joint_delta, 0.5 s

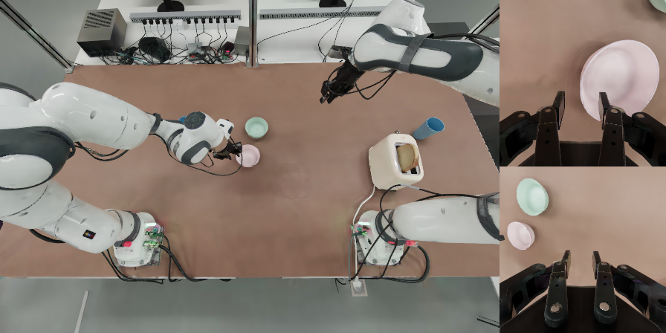R joints 2 -5 16 -124 20 120 -5, 476 -288 284, -7 27 -96, 26 -93 -28, 30. L joints -24 13 -27 -144 -3 171 -62, 320 100 82, 7 -27 -96, 26 -93 28, 36. Camera -52 19 932, 35 1 -94, 0 -100 -1

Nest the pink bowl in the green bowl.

R500500500501500500500499 L450556553521543536467501
